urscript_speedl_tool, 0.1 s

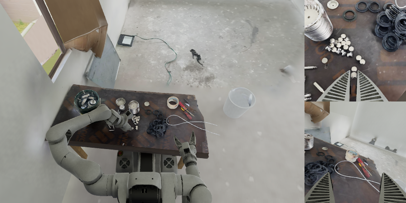R 237 1177 517, -2 36 93, 94 -30 14, 119. L -142 1304 625, 25 94 24, 72 -1 -70, 14. Camera 1354, 2 83 55, 100 -2 0

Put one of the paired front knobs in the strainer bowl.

speedl(in_tool([0.000, 0.000, 0.000, 0.00, 0.00, 0.00]), a=5) # right
rq_move(2) # right
speedl(in_tool([0.084, -0.204, -0.042, 0.13, 0.15, -0.38]), a=5) # left
rq_move(234) # left
